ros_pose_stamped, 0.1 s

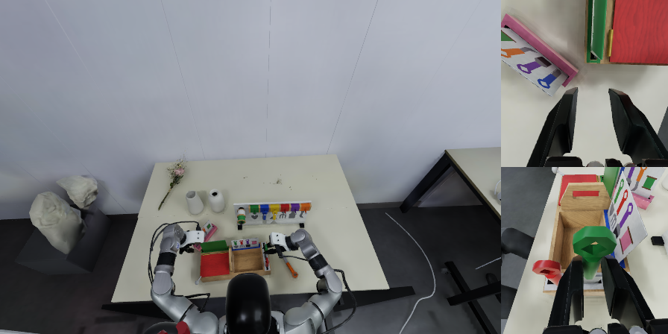R 287 -65 131, -5 86 -51, 100 5 -1, 14. L 319 249 115, 3 -23 -97, -100 -7 -1, 30. Camera -54 -19 1076, 65 0 -76, -4 -100 -3
right_pose: {position: {x: 0.2865, y: -0.0654, z: 0.1308}, orientation: {x: -0.600, y: -0.628, z: -0.338, w: 0.363}}
right_gripper: {position: 0.0136}
left_pose: {position: {x: 0.3187, y: 0.2491, z: 0.1148}, orientation: {x: 0.727, y: -0.677, z: 0.090, w: 0.075}}
left_gripper: {position: 0.0298}

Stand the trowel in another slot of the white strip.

right_pose: {position: {x: 0.2865, y: -0.0655, z: 0.1305}, orientation: {x: -0.600, y: -0.628, z: -0.338, w: 0.363}}
right_gripper: {position: 0.0000}
left_pose: {position: {x: 0.3185, y: 0.2490, z: 0.1150}, orientation: {x: 0.726, y: -0.677, z: 0.091, w: 0.075}}
left_gripper: {position: 0.0300}
